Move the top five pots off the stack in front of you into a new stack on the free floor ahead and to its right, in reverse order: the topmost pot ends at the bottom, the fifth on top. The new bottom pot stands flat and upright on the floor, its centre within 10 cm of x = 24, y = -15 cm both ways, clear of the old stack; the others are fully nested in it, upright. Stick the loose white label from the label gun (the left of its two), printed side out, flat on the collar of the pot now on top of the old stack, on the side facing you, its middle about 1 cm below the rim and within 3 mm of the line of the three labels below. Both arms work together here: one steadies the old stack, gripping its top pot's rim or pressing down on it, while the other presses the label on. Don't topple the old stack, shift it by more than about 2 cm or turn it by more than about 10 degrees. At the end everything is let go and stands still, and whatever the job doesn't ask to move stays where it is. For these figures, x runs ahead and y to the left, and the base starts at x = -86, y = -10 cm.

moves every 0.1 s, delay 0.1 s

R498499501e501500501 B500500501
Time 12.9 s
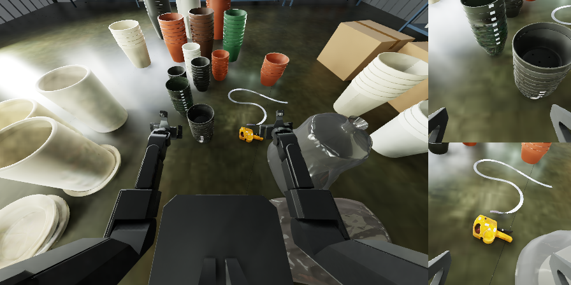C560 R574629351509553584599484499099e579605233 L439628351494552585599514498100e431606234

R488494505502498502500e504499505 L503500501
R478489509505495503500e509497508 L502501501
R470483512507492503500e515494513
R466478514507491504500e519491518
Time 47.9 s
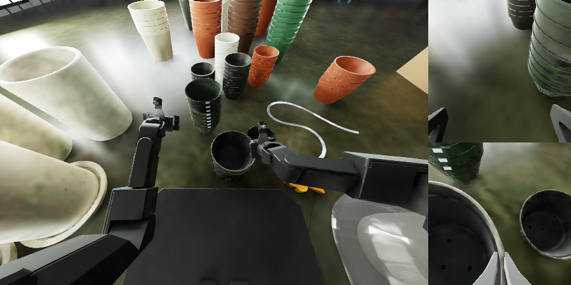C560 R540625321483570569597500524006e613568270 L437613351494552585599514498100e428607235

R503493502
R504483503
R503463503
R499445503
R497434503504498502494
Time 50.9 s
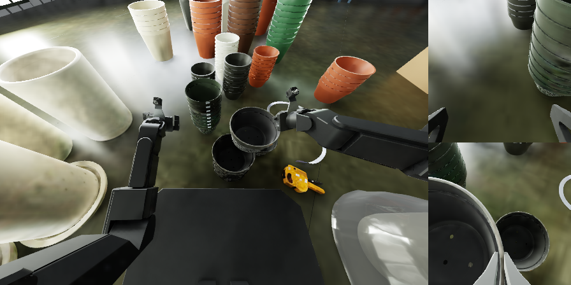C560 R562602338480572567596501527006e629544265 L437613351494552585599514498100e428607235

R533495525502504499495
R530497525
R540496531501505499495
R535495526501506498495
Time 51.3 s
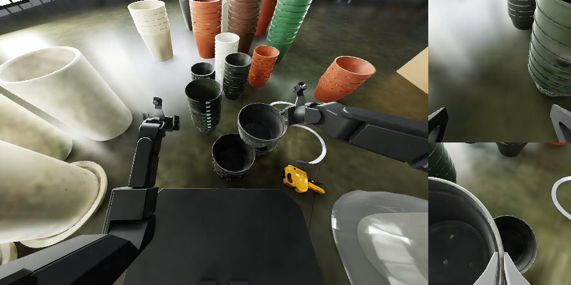C560 R571602345480572567596501527006e631541263 L437613351494552585599514498100e428607235

R532496525502505499495
R530497525
R540498530501504500495
R534495525501505499495
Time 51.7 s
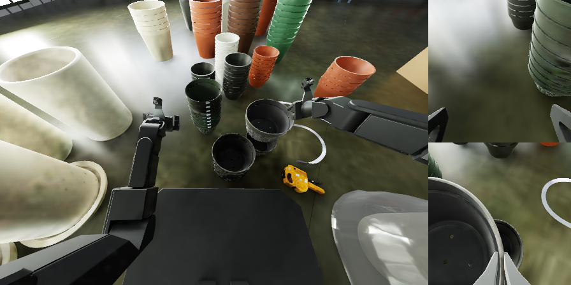C560 R580603352481572567596500527006e632539263 L437613351494552585599514498100e428607235

R532504522501505499495
R527514521
R532523524501504500495
R521518516500504500495
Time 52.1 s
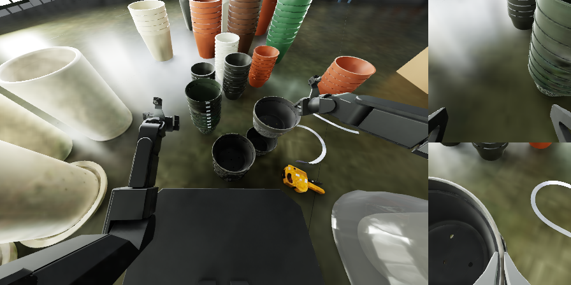C560 R592605359483571569597499525006e632539264 L437613351494552585599514498100e428607235

R504524510
R495533506
R497544505
R500533503
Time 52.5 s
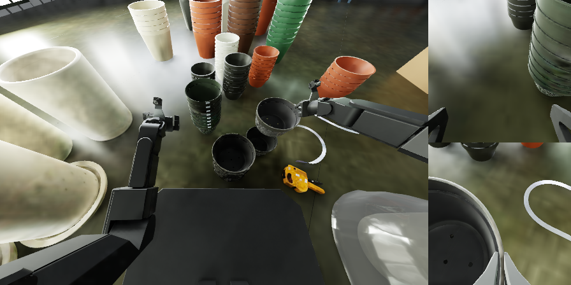C560 R596613362484569570597499523006e629542266 L437613351494552585599514498100e428607235

R502530503
R500532505
R497540504
R495532501
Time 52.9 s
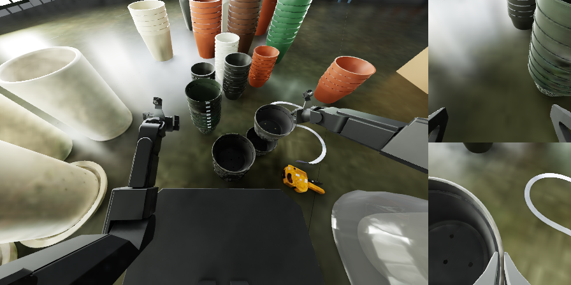C560 R597625363485569570597498523006e626548269 L437613351494552585599514498100e428607235

R497532501
R500534503
R499541504
R496532500
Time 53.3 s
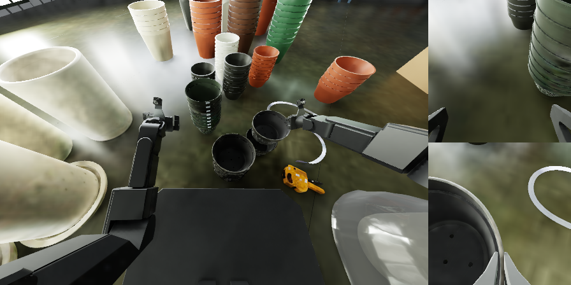C560 R597636363484569570597499523006e621554272 L437613351494552585599514498100e428607235

R498533499
R500534503
R501542504
R497531501
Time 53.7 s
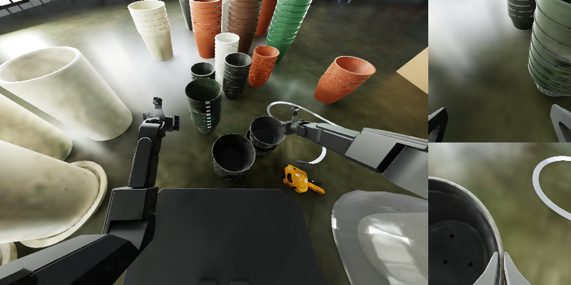C560 R597648363484569570597499523006e615560275 L437613351494552585599514498100e428607235

R499525498
R501518501
R502520503
R496522502
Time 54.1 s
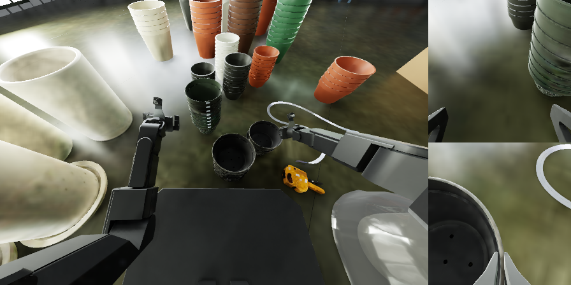C560 R598657362484570569597499523006e609565278 L437613351494552585599514498100e428607235

R496520502
R498518501
R500512500499502499537
R500507500499501499537
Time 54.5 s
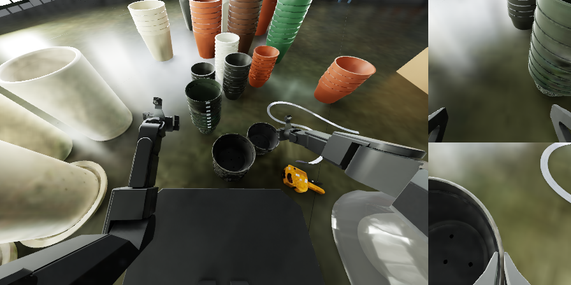C560 R597662363484570569597499523010e603569281 L437613351494552585599514498100e428607235

R497505499499500500528
R498505500499501500508
R496504500
R495504501
